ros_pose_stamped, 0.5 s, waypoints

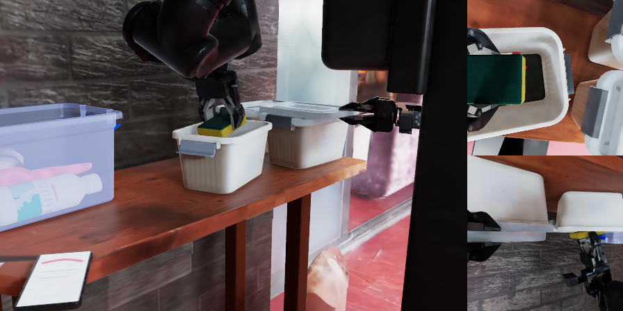R 175 -267 144, 90 44 1, -1 0 100, 14. L 312 43 135, 5 -25 -97, -98 -19 0, 66. Camera -431 809 317, 66 -71 -23, -73 -68 1
right_pose: {position: {x: 0.1747, y: -0.2670, z: 0.1436}, orientation: {x: 0.371, y: 0.600, z: 0.602, w: 0.375}}
right_gripper: {position: 0.0141}
left_pose: {position: {x: 0.3120, y: 0.0430, z: 0.1345}, orientation: {x: 0.764, y: -0.632, z: 0.102, w: 0.082}}
left_gripper: {position: 0.0661}

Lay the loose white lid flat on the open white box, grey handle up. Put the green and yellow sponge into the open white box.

right_pose: {position: {x: 0.1745, y: -0.2670, z: 0.1436}, orientation: {x: 0.370, y: 0.600, z: 0.601, w: 0.376}}
right_gripper: {position: 0.0000}
left_pose: {position: {x: 0.3125, y: 0.0411, z: 0.1128}, orientation: {x: 0.763, y: -0.633, z: 0.102, w: 0.082}}
left_gripper: {position: 0.0500}
